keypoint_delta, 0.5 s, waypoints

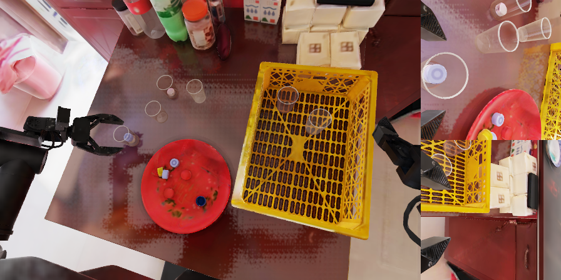R 307 481 160, 18 62 76, 97 0 -24, 70. L -436 664 243, 72 69 8, 11 1 -99, 92. Camera 722, -18 94 30, 98 19 0

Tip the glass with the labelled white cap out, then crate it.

R499500500496500501505500500 L512511501500498506500498498
